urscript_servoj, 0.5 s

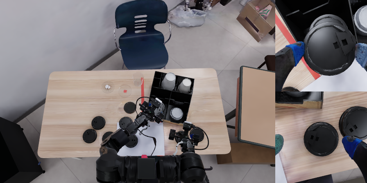R joints -27 24 -2 107 25 -22 -45, 206 -225 82, 48 -11 -87, -22 -98 0, 94. L joints -30 -7 55 75 -27 11 46, 347 -67 128, 52 -41 -75, -63 -78 -1, 75. Camera -20 46 1293, 38 0 -92, -1 -100 0
servoj([-0.4695, 0.4200, -0.0340, 1.8620, 0.4444, -0.3893, -0.7920]) # right
rq_move(2) # right
servoj([-0.5225, -0.1223, 0.9563, 1.3158, -0.4718, 0.1850, 0.8013]) # left
rq_move(53) # left

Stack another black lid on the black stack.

rq_move(0) # right
servoj([-0.6309, 0.0092, 0.9872, 1.0149, -0.5183, 0.1294, 0.6789]) # left
rq_move(88) # left
